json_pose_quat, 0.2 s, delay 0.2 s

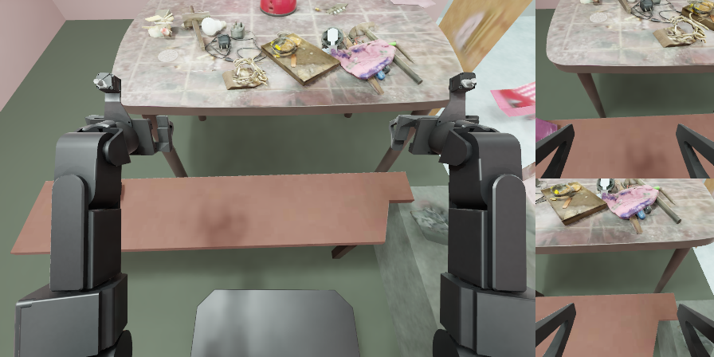R 566 -287 144, 82 0 -58, 0 -100 0, 99. L 564 287 142, 81 -1 -58, -1 -100 0, 99. Base. Camera 219 26 529, 49 0 -87, 1 -100 0
{"right": {"position": [0.566, -0.287, 0.144], "rotation": [0.001, -0.888, 0.001, -0.460], "gripper": 0.099}, "left": {"position": [0.564, 0.287, 0.142], "rotation": [0.003, 0.889, -0.002, 0.457], "gripper": 0.099}, "base": [0.000, 0.000, 0.000]}

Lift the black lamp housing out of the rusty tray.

{"right": {"rotation": [0.001, -0.888, 0.001, -0.459]}, "left": {"rotation": [0.004, 0.890, -0.002, 0.457]}, "base": [0.021, 0.000, 0.002]}
